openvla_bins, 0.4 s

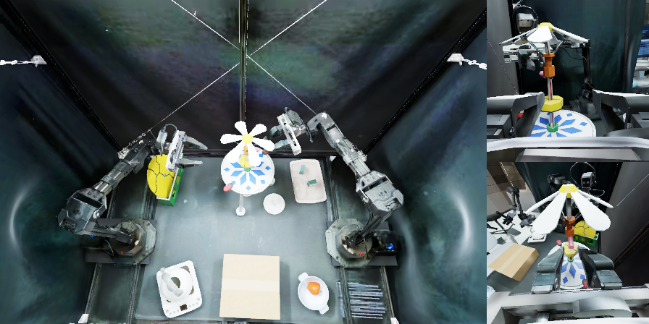R 79 -58 989, -91 40 9, -32 -84 43, 25. L -146 -25 982, 98 13 -18, -19 90 -40, 54. Camera 1250, 1 -43 -90

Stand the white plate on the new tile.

146 140 148 91 132 164 98 128 128 127 128 128 128 210
